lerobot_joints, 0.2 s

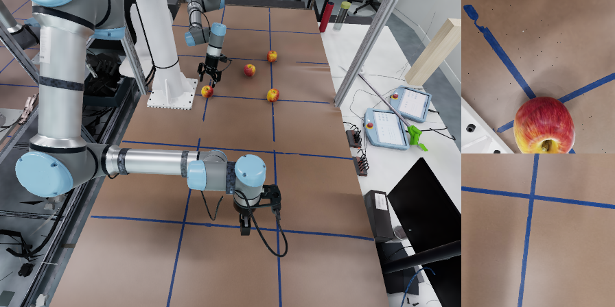R joints 90 -98 99 -90 131 -4, 434 -837 203, -1 -5 -100, 8 -100 5, 88. L joints -15 -123 -102 -112 -116 -146, 202 -7 85, -22 -36 -91, 85 -52 0, 87. Camera 399 -1114 996, -2 57 -82, 100 6 1
{"right_j1.pos": 89.9, "right_j2.pos": -97.6, "right_j3.pos": 98.8, "right_j4.pos": -90.5, "right_j5.pos": 131.1, "right_j6.pos": -4.2, "right_grip.pos": 100, "left_j1.pos": -15.4, "left_j2.pos": -122.8, "left_j3.pos": -101.8, "left_j4.pos": -111.7, "left_j5.pos": -115.9, "left_j6.pos": -145.6, "left_grip.pos": 99}

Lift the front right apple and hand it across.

{"right_j1.pos": 89.9, "right_j2.pos": -97.6, "right_j3.pos": 98.8, "right_j4.pos": -90.5, "right_j5.pos": 131.1, "right_j6.pos": -4.2, "right_grip.pos": 100, "left_j1.pos": -15.5, "left_j2.pos": -122.6, "left_j3.pos": -102.1, "left_j4.pos": -111.4, "left_j5.pos": -115.9, "left_j6.pos": -145.6, "left_grip.pos": 100}
